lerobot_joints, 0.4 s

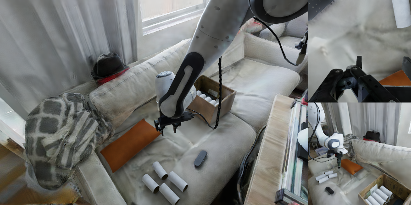R joints 10 58 4 -106 10 157 41, 530 150 380, -16 11 -98, 63 77 -2, 66. Camera 275 543 1071, 47 -54 -70, -79 -61 -6
{"j1.pos": 9.7, "j2.pos": 58.5, "j3.pos": 3.6, "j4.pos": -105.7, "j5.pos": 10.1, "j6.pos": 156.5, "j7.pos": 41.1, "grip.pos": 74}

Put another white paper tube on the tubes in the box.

{"j1.pos": 19.0, "j2.pos": 76.7, "j3.pos": 5.6, "j4.pos": -84.3, "j5.pos": 4.7, "j6.pos": 151.3, "j7.pos": 38.3, "grip.pos": 75}
